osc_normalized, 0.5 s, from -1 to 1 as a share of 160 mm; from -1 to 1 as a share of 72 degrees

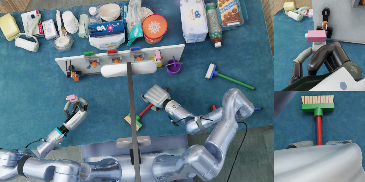R 291 -87 44, -25 33 -91, 79 62 1, 26, tips -9 93 118, -23 122 145, -32 79 99, -43 85 79, -59 88 69. L 321 248 120, 84 16 -51, 19 -98 1, 31, tips 14 93 121, 34 125 144, 27 81 76, 46 85 70, 60 86 57. Camera -5 -4 1591, 23 -2 -97, -8 -100 0

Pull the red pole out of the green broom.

[-0.023, 0.040, -0.020, -0.004, -0.005, 0.023, 0.36, 0.000, 0.000, 0.000, 0.000, 0.007, 0.002, 0.000, 0.000, 0.000, 0.000, 0.000, 0.000, 0.000, 0.000, 0.000, 0.460, -0.005, 0.348, -0.002, 0.006, -0.108, 1.00, 0.000, 0.000, 0.000, 0.000, 0.000, 0.000, 0.000, 0.000, 0.000, 0.000, 0.000, 0.000, 0.000, 0.000, 0.000]
